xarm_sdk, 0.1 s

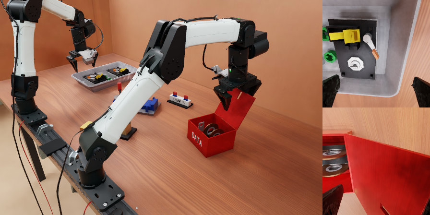R 487 -369 144, 16 -6 -98, 93 -32 17, 91. L 332 389 106, 6 3 -100, -100 0 -6, 90. Camera -183 -695 521, 60 62 -50, 72 -70 0
right.set_servo_cartesian([486.7, -369.0, 143.8, 170.0, 0.1, 70.9])
right.set_gripper_position(848)
left.set_servo_cartesian([331.6, 388.6, 105.6, -176.4, 1.9, -89.7])
left.set_gripper_position(841)

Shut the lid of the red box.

right.set_servo_cartesian([486.7, -369.0, 148.6, 169.4, 0.0, 70.9])
right.set_gripper_position(846)
left.set_servo_cartesian([333.4, 389.5, 118.3, -174.8, 2.9, -89.7])
left.set_gripper_position(849)
